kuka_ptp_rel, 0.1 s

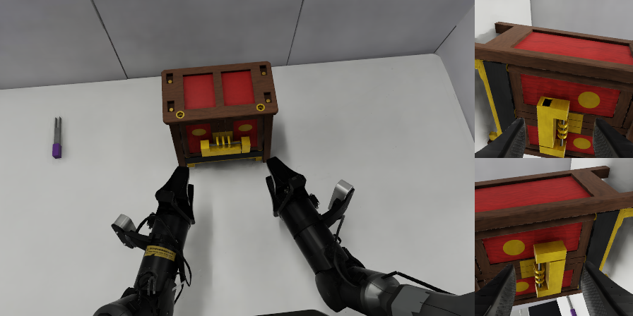R joints 44 108 -31 25 -58 84, 365 -84 148, 92 33 -23, -24 -1 -97, 49. L joints -48 108 -33 -37 -63 -82, 361 81 151, 94 -25 -23, 24 1 97, 49. Camera 156 6 760, 37 -4 -93, -9 -100 1

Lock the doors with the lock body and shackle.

R: PTP_REL {A1 -1.62, A2 -0.77, A3 1.45, A4 -3.06, A5 -0.59, A6 1.30}
R: GRIP(49.4)
L: PTP_REL {A1 1.30, A2 -0.90, A3 1.75, A4 2.70, A5 -0.48, A6 -1.13}
L: GRIP(49.8)
